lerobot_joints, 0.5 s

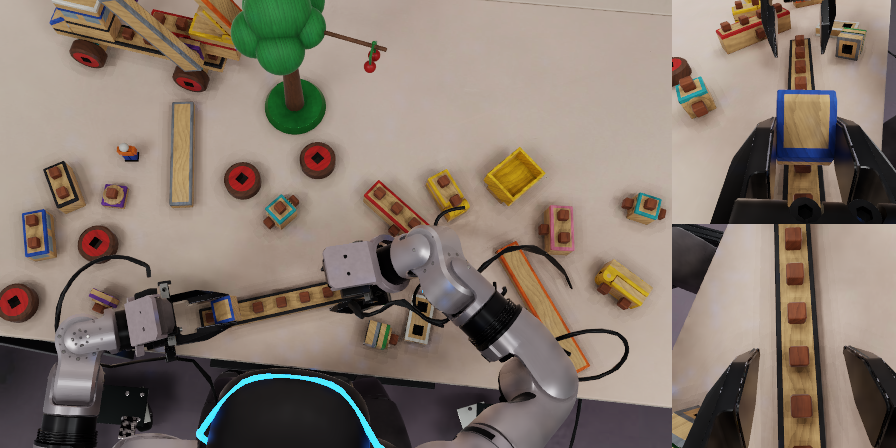R joints -52 -45 44 -10 16 29 70, 229 -13 47, -20 67 -71, 96 29 1, 48. L joints 14 41 16 -22 -27 2 -74, 183 121 78, 32 -90 -30, -95 -30 -10, 31. Camera 75 -31 917, 27 2 -96, 9 -100 0
{"right_j1.pos": -52.3, "right_j2.pos": -44.9, "right_j3.pos": 44.0, "right_j4.pos": -10.3, "right_j5.pos": 15.7, "right_j6.pos": 29.0, "right_j7.pos": 70.1, "right_grip.pos": 56, "left_j1.pos": 14.5, "left_j2.pos": 41.3, "left_j3.pos": 16.3, "left_j4.pos": -22.4, "left_j5.pos": -26.6, "left_j6.pos": 1.5, "left_j7.pos": -73.9, "left_grip.pos": 36}

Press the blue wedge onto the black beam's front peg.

{"right_j1.pos": -52.3, "right_j2.pos": -44.9, "right_j3.pos": 43.8, "right_j4.pos": -10.1, "right_j5.pos": 16.3, "right_j6.pos": 28.5, "right_j7.pos": 70.4, "right_grip.pos": 57, "left_j1.pos": 16.2, "left_j2.pos": 42.4, "left_j3.pos": 15.4, "left_j4.pos": -11.1, "left_j5.pos": -30.7, "left_j6.pos": -12.1, "left_j7.pos": -77.7, "left_grip.pos": 0}
